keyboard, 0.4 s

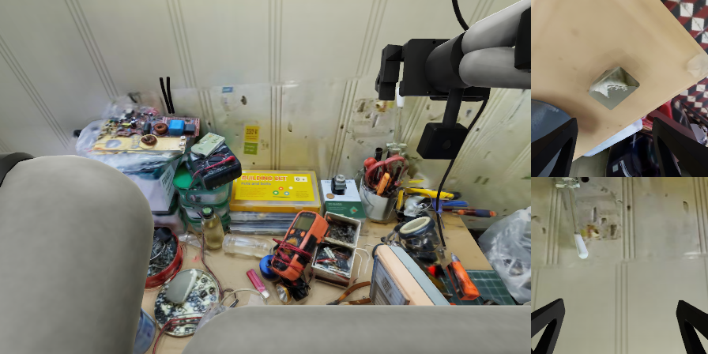R 219 191 383, 1 62 79, -100 -1 2, 89. L -344 620 30, -15 97 21, -77 2 -63, 61. Base. Camera 681, -1 72 70, 100 1 0

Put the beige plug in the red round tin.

R> x1 L> d5 r2 s7 i5 q31 j11
